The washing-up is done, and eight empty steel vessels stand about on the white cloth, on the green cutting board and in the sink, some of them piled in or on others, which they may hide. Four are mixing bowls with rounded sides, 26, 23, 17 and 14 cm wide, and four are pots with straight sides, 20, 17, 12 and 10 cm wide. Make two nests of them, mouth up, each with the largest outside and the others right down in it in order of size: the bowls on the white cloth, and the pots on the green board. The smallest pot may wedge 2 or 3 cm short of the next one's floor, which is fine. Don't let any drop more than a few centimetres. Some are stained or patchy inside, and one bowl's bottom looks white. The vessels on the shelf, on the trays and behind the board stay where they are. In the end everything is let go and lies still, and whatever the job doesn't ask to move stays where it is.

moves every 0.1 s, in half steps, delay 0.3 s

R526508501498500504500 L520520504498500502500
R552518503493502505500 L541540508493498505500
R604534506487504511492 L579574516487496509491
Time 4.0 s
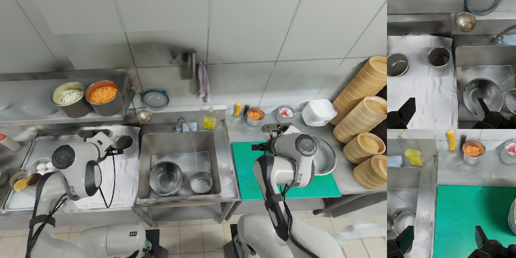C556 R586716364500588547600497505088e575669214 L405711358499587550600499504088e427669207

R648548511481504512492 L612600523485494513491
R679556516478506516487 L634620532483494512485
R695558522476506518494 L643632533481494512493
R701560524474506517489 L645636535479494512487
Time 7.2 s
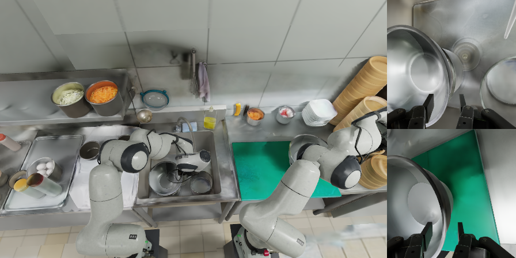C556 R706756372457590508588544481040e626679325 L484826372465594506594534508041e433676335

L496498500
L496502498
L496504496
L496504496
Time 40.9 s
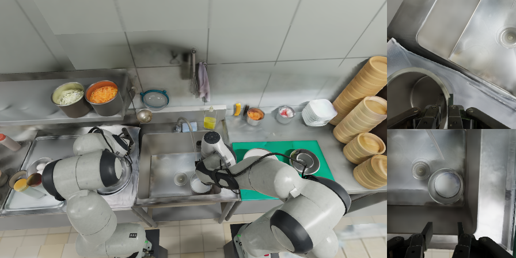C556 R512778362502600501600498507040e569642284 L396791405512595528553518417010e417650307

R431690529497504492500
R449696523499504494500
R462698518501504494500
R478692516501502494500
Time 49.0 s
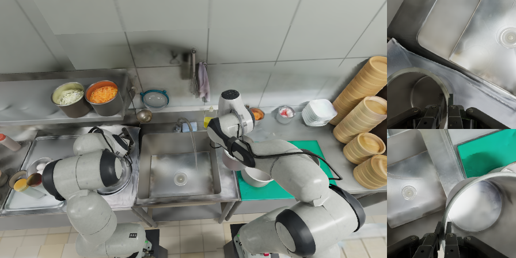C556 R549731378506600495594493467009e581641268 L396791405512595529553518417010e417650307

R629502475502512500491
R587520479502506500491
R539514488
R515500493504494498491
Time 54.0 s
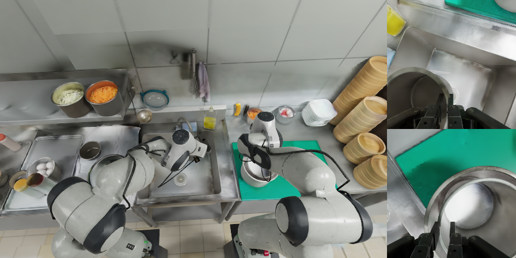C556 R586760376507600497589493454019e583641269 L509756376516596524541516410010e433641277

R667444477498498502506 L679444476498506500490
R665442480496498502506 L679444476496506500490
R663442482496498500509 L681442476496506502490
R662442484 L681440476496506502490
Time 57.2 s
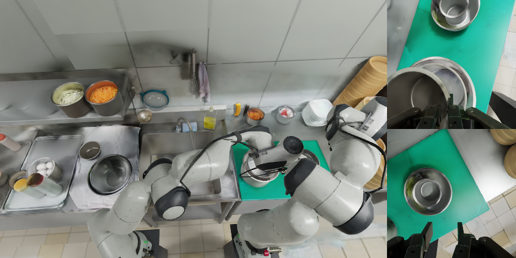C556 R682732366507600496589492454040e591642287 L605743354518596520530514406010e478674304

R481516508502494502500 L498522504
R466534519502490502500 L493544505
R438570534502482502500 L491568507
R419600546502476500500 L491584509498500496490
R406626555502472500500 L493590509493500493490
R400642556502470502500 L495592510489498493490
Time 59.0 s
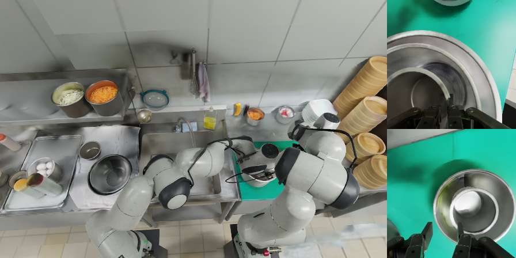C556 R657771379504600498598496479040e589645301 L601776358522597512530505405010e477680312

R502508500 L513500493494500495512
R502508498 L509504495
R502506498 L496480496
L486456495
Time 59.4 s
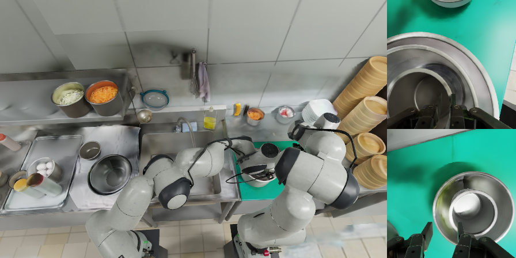C556 R657771380505600499598495479040e589645301 L602775358524596510530503405022e477680312

L477424494498498502500
L462398494500496504500
L414402497497484506508
L371418501497472508508
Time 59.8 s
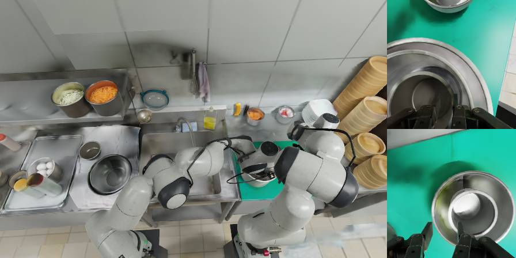C556 R657772380505600498598495479040e589645302 L603771357527596509530500405022e475677311

L321454504495460510515
L286482507493452511508
L270502507493446509510
L266514507495444508500
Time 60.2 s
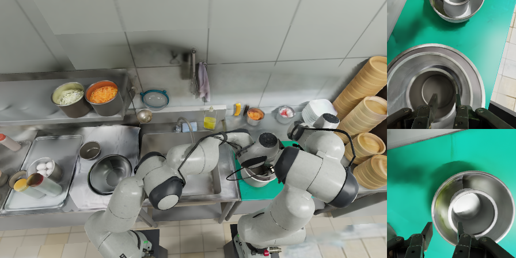C556 R657772380505600498598495479040e589645302 L591756360526596509542497409033e465666307

L266520505495442506500
L271520503495442506500
L275516503496442504500
L276512506496442504500
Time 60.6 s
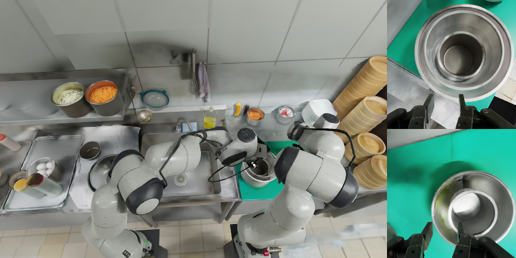C556 R657772380505600498598495479040e589645302 L561757363521597509563493423040e451653299

L280510506498442502500
L282510504498442502500
L287510503498442500500
L289508503496442498500
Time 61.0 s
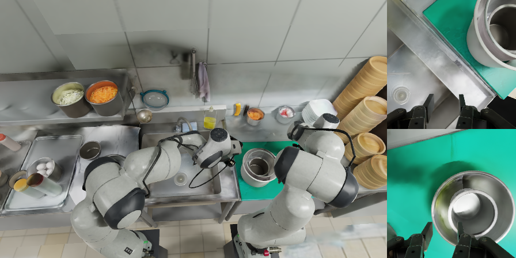C556 R657772380505600498598495479040e589645302 L531760366518598510582491443040e440645288

L293508503496442498500
L295506503496444498500
L297506502498444498500
L301508502498444496500
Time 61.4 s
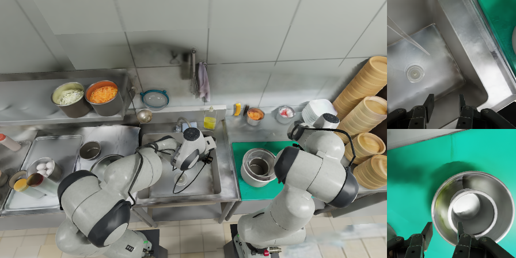C556 R658772380505600498598495479040e589645302 L501763369516598510594488468040e432641277

L303508500499444494500
L305508500499446494500
L307508501497446494500
L311508501497448494500
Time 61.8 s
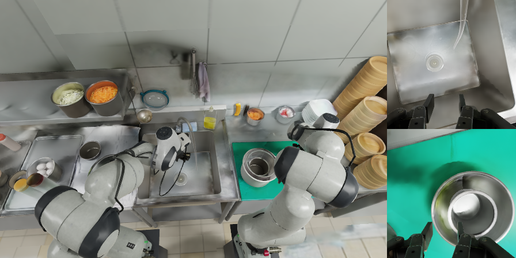C556 R658772380505600498598495479040e589645302 L472765372514598512599486496040e426640270

L315508501499448492500
L317508502499448492500
L317510502499448492500
L319510504499448492500
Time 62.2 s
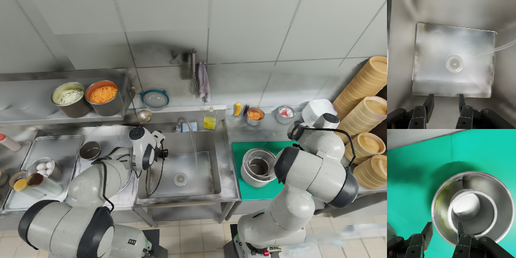C556 R658772380505600498598495479040e589645302 L442768375514598514596483524040e423640266

L320512506499450492500
L322516510499450492500
L321520516499450492500
L321524524499450492500
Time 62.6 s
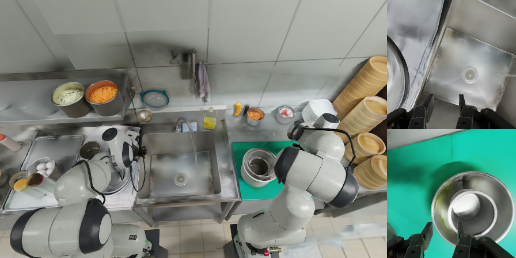C556 R658772380505600498598495479040e589645302 L416768376514598517587480546040e420640267

L318526528499450492500
L316528532499450492500
L314530532497450492500
L312530533497450492500
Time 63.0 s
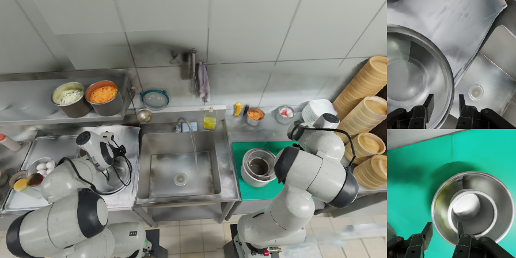C556 R658772380505600498598495479040e589645302 L386770377513597522568475569040e416641274

L310532531499450492500
L312534531499450490500
L320542528497452490500
L326548527497454490500
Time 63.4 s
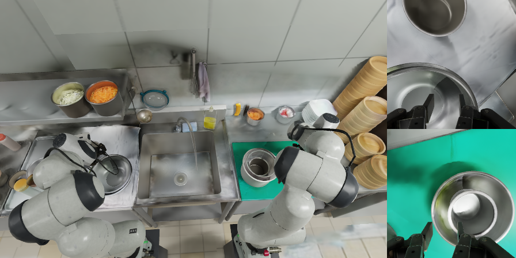C556 R658772380505600498598495479040e589645302 L357773381510596527546471584040e410643286

L365554525497466492500
L399558522497476494500
L446544517496488496500
L477526512498494496500
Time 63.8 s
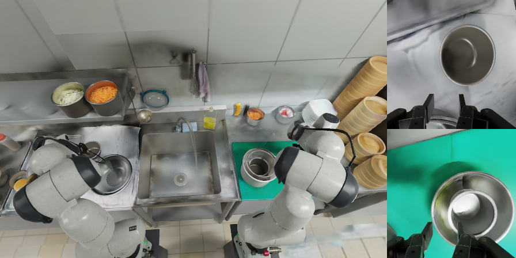C556 R657772380505600498598495479040e589645302 L333779383507595530524469592040e403648299

L493510509
L499498506
L502496502
hold
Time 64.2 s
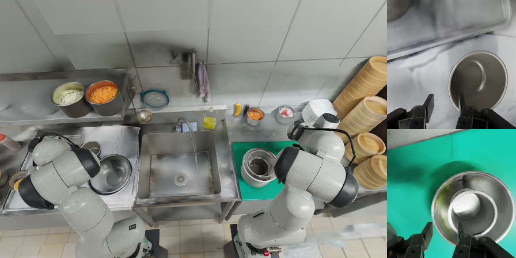C556 R657772380505600498598495479040e589645302 L327783385506595530520470593040e400652306

hold
hold
hold
hold
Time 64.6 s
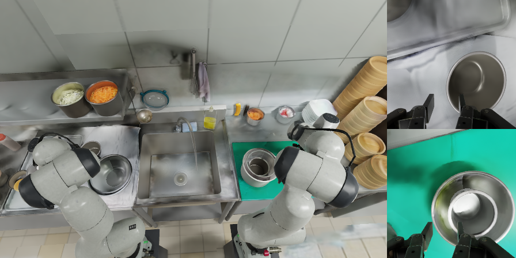C556 R657772380505600498598495479040e589645302 L328783385507595530520469593040e399652306

hold
hold
hold
hold
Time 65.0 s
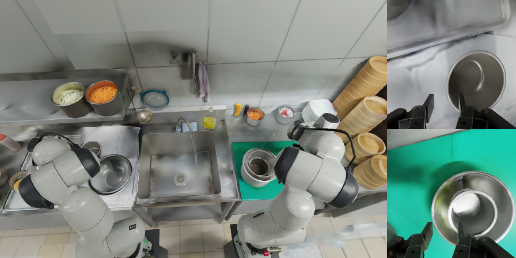C556 R657772380505600498598495479040e589645302 L328783385508595530520469593040e399653306

R506520501 L499520510
R514538503 L498540520
R516550502 L497562528
R522562502 L497578532
R522566502 L495576532
R520564504 L491566525
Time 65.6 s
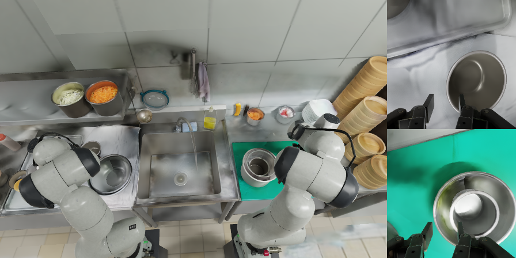C556 R657773380503600499598497480040e589645302 L328786386509595530520469593040e399654308

R518562504 L488542519
R516558504 L487522511
R516556504 L487508507
R516554502 L489502505
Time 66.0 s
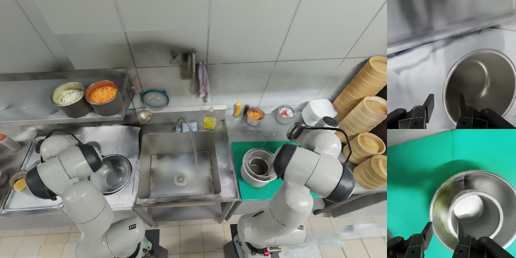C556 R658779380503600499598497479040e590647306 L329796389509595529520470593040e397659314

R516544502 L493500505
R516536502 L496502504
R514528503 L498502504500500502460
R514524503 L498502500500500502460
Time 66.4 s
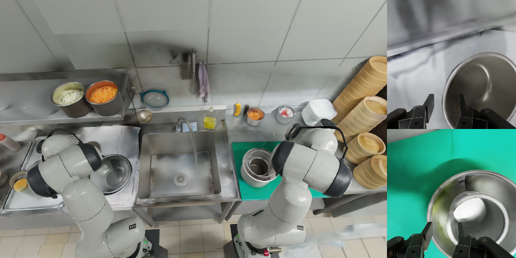C556 R658783380503600499598497479040e590648309 L328796390509595529520470593040e396660315

R512524503 L498502498500500502461
R514522503 L498502498500500502475
R512522501498500498461 L500502498500500500490
R508518501498500498461 L502502496498500500492
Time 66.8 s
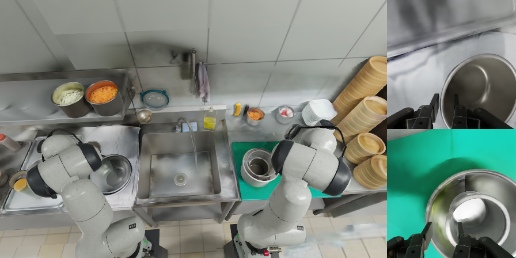C556 R659784380504600499598496479040e590649311 L328796391508595530520469593009e395660315

R506510503498500498461 L502502496498500500492
R504502504500500500476 L502502496498500500492
R502472504500500500489 L502502496
R500448502500500500489 L502502496
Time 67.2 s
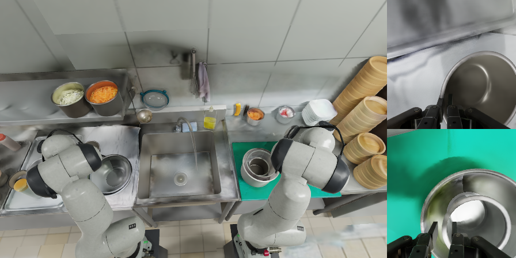C556 R660787380505600498598495480011e591650313 L327796391507595530520469593008e395660315

R494400499500502500489 L502502496
R486356495 L502502496
R457324486500510502490 L502502496
R428310479502516502490 L502502496
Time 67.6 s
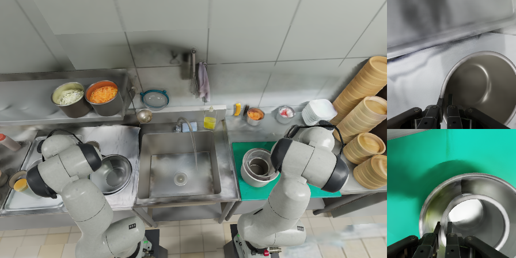C556 R661783382505600498598494481011e590648309 L327796391507595530520469593008e395660315

R386328470502524502490 L502502496
R359354466502528500490 L502502496
R337392461502532500490 L502502496
R325420458502534498490 L502502496
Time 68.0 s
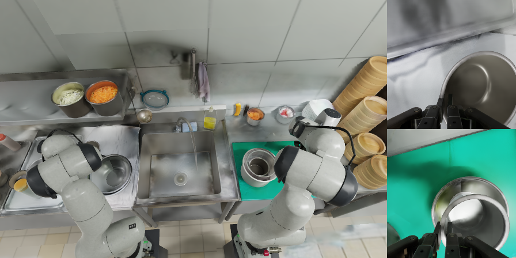C556 R653759383504600497596495474011e588644295 L327796391507595530520469593008e395660315

R322444454500536498490 L502502496
R326456452500538496490
R330466451500538496490
R334470449501538494490
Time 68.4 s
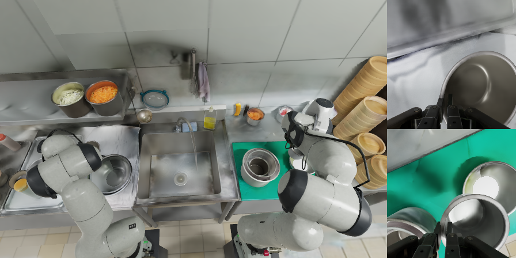C556 R627747381502600497591497458011e585641278 L328796391507595530520470593008e395660315

R342478450501536494490
R348486453502536496490
R382500458502530498490
R413512461502524498490
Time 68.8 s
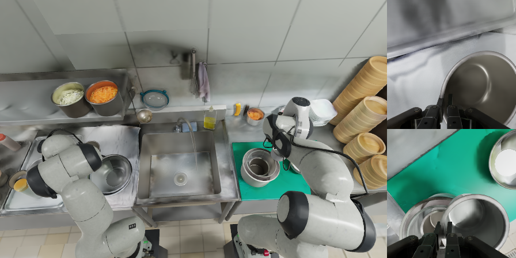C556 R602745378503600495582495443011e582641268 L328796391507595529520470593008e396660315

R455510467502518500490
R480502476504512500490
R492494481504510500490
R494488483506508501490
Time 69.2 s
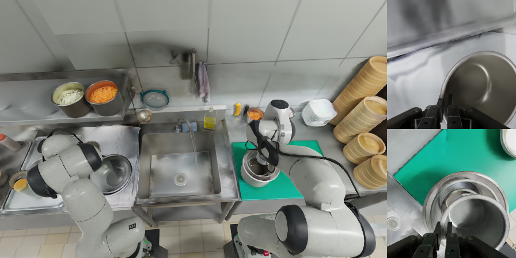C556 R589747375504600494577493436011e581641265 L328797391507595529520470593008e396660315

R493488485506508501490
R496488483506508501490
R495488485504506500490
R495490487
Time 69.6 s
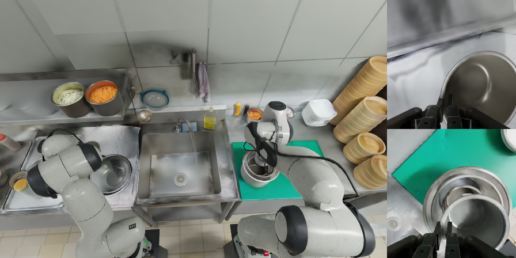C556 R588748375503600494575494435011e581641264 L328797391507595529520470593008e396660315

R497492492
R500498496
hold
R506502503
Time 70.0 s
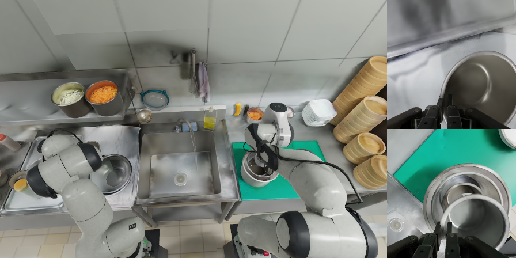C556 R587746373502600496574496433011e581642261 L328797390507595529520470593008e396660315

R506502503
R506502505
R506502505
R506502505
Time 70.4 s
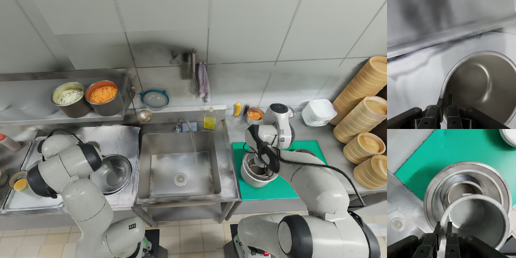C556 R587746373502600496574496433011e581642260 L328797390507595529520470593008e396660315

R504502504
R504502504
R502502504
R502502504
R502502504
R502502504
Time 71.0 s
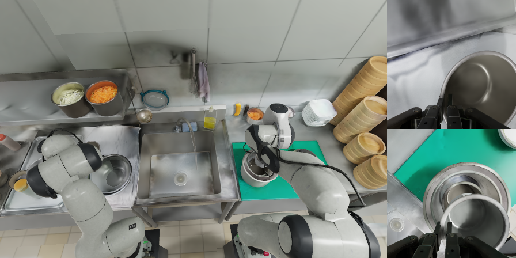C556 R588746373503600496574495433011e581642260 L328797390507595529520470593008e396660315

hold
hold
hold
hold
hold
